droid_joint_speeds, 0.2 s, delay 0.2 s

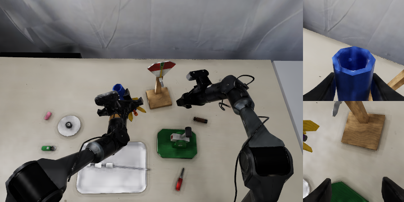R joints 1 111 -81 38 56 -42, 421 -175 159, 26 50 -83, 46 -82 -35, 58. L joints -45 106 -59 -76 -41 27, 429 66 189, 93 -2 -35, 11 -93 35, 39. Camera -4 -3 926, 48 -5 -88, -2 -100 4

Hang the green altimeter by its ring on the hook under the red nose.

[-0.13, 0.06, -0.01, -0.01, -0.05, 0.60, 0.41, -0.07, 0.23, -0.06, 0.08, -0.27, 0.32, 1.00]
